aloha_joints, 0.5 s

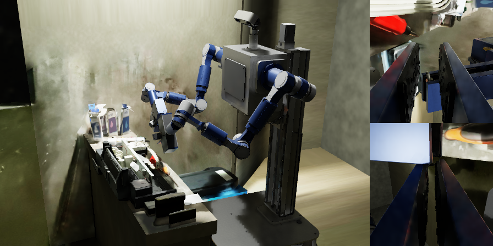R joints -68 114 103 -90 30 109 7, 433 12 131, 0 81 -58, 0 -58 -81, 4. L joints -117 -102 109 -93 -48 93 -38, 460 27 131, 0 -82 -57, 0 -57 82, 13. Camera 940 1678 841, -32 -88 -34, -94 34 0
[-2.040, -1.773, 1.907, -1.630, -0.846, 1.617, -0.667, 0.16, -1.187, 1.981, 1.799, -1.570, 0.523, 1.903, 0.119, 0.05]

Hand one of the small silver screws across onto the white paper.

[-2.040, -1.774, 1.906, -1.630, -0.845, 1.618, -0.667, 0.00, -1.187, 1.981, 1.799, -1.571, 0.523, 1.902, 0.119, 0.01]
